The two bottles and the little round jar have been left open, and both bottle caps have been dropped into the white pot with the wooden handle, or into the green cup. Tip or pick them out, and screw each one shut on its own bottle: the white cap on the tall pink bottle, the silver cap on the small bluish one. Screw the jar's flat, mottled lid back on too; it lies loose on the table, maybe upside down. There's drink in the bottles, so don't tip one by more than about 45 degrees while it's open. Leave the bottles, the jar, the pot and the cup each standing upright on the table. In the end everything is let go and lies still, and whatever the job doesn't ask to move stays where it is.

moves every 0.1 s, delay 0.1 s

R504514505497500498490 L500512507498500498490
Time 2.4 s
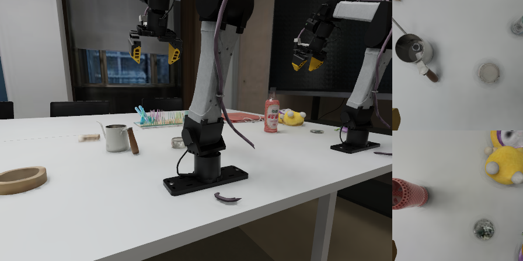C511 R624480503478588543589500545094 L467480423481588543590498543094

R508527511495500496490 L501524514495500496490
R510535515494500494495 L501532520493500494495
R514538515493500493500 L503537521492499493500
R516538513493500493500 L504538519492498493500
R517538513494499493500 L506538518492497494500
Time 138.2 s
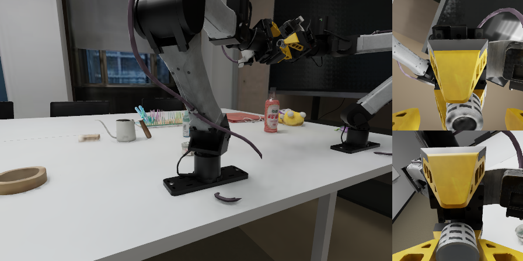C511 R567466426411501455460546579026 L568465427588501547480410539063

hold
hold
L500500500500500500490
L500500500500500500490
L500500500500500500481
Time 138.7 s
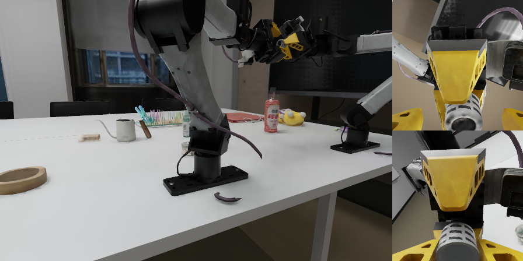C511 R567466426411501455460546579026 L568465428588500547480410538056

L500500500499500500481
L500500500499500499481
L500500500499500499481
L500501500499500500481
L500502500499500500482
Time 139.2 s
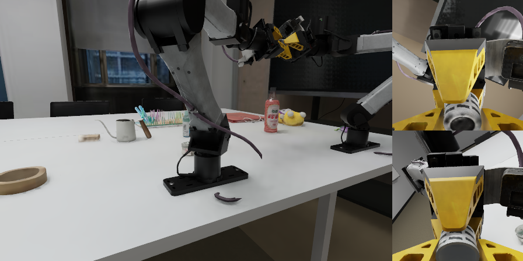C511 R567465426411501455460546579026 L568465428589500546480410538026

L500502500499500500490
L500502500499500500490
L500502500499500500490
hold
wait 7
R500501500500499500540
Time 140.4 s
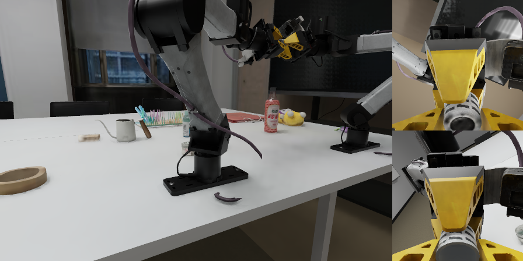C511 R567465426411501455460546579026 L568465428589500546480410538026

R500501500500499500540
R500501500500499500523
hold
hold
hold
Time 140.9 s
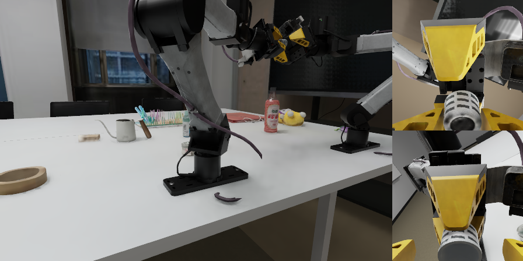C511 R567465426412501453459546579065 L568465428589500546480410538026

R505500505 L497501499
R511500508 L495501498
R520499512 L489505501497497501490
R528498514501499500500 L485508504495495502490
R514488514502498501500 L480513513492491504490
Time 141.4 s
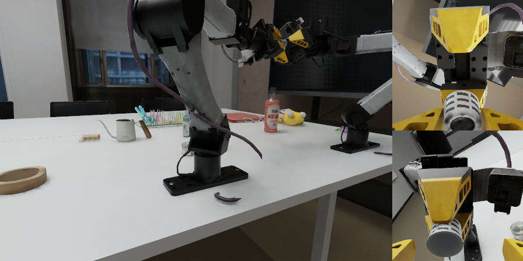C511 R571465432410501457463547580065 L566466427588502548481411540026

R497479512504497502500 L478516520489488506490
R487474510505497503500 L480512520491488505490
R479478515505499502500 L481504520494488504490
R475478517505501502500 L480501520494488504490
R472476519506502503500 L478504520493488505490
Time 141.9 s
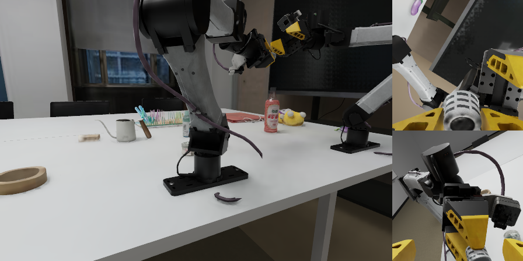C511 R567457438410501456460543581065 L560475432581518556482416552026

R479482515505502502500 L482500517496490503490
R477485516506502503500 L481501515496490503490
R473486518506503504500 L479503515494489504490
R466488523506503503500 L476506516492487506490
R475492517505503502500 L481501513496490504490
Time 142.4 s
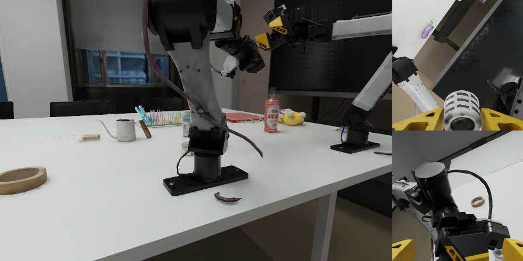C511 R554452446410502456461540583065 L553481438571533563481424562026

R475499516506503503500 L480500512496490504490
R474505517507504504500 L477503511495490504490
R467511521506504504500 L475505512493488505490
R473511517505503502500 L480502511496491504490
R474513516505503502500 L479501509496491505490
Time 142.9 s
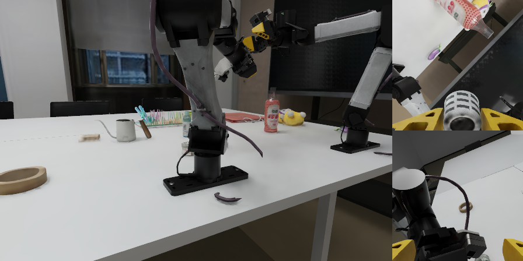C511 R544455453409502459462535586065 L547485440561543566479429567026

R473512516506503504500 L476503508494490505490
R469516518506503504500 L474505507493489506490
R475516515504503502500 L478502508496491505490
R476518515504503501500 L478502508495491505490
R475517515506503503500 L476503508494490506490
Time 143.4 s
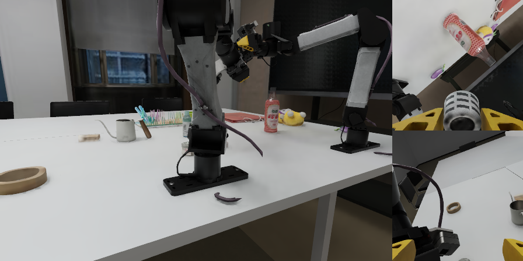C511 R533463460408502461463531588065 L539491441550556566475436573026

R470522517506503503500 L474504509492489507490
R476520514505503502500 L478501509495491505490
R477522513505503501500 L478501511495491505490
R477521513506503503500 L476503511494491506490
R473527515506503503500 L474505513492490506490
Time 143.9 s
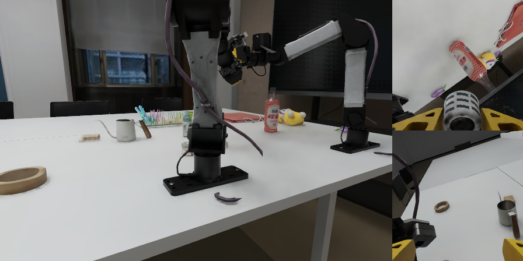C511 R524473467407501463464525590065 L531495443538568563471444578026

R478525513504503501500 L478502511494492505490
R479526512504503501500 L477502510494492505490
R479524512506503503500 L475503509493491506490
R476530513506504503500 L472505510491490507490
R480528510504503501500 L477504509494492506490
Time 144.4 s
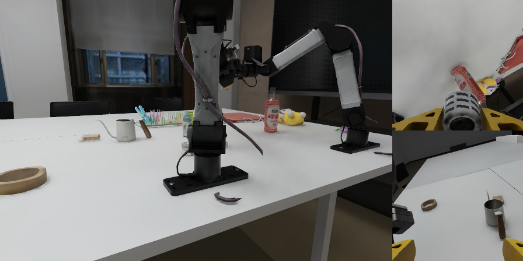C511 R516483472406501465466520592065 L525498446528578557466453581026

R482530509504503501500 L476503508494492506490
R482528509505503503500 L474504505492492506490
R480534510506503502500 L471505507490491506490
R483532508504503500500 L476504506493493505490
R484532507505503501500 L476504505493493506490
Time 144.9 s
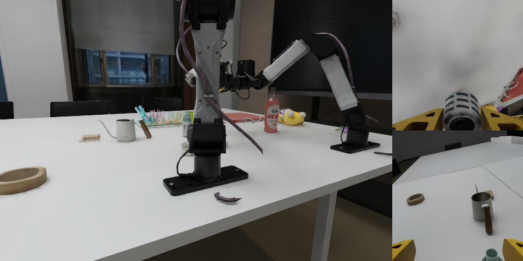C511 R510497476406502467468517593065 L517503447517587547461462584026

R485531506506503503500 L474504503492492506490
R484538507505503502500 L470505504490491507490
R486535504504502500500 L474504503492493506490
R488535503504502500500 L474504502492493506490
R488533503505503502500 L473504500491493506490
